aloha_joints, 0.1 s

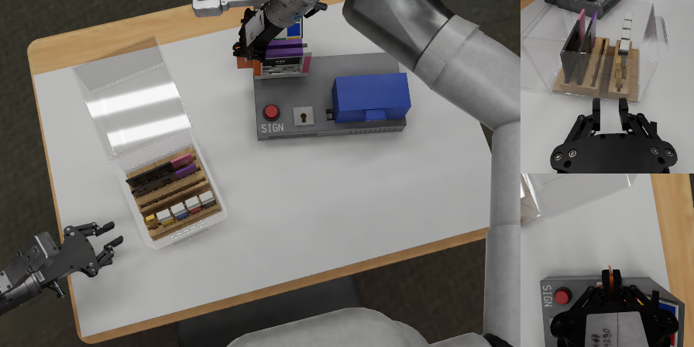R joints 84 23 -89 -58 36 37 60, 562 -59 134, 10 46 -88, 98 -21 0, 4. L joints -83 80 135 -93 -63 -38 -40, 324 235 66, 30 -89 -34, -95 -32 0, 22. Camera 116 32 1058, 24 -7 -97, -27 -96 0
[-1.442, 1.393, 2.360, -1.623, -1.098, -0.666, -0.706, 0.31, 1.474, 0.407, -1.557, -1.018, 0.622, 0.640, 1.048, 0.06]

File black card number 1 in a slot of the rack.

[-1.442, 1.393, 2.360, -1.623, -1.098, -0.666, -0.706, 0.32, 1.474, 0.392, -1.557, -1.006, 0.620, 0.644, 1.048, 0.00]
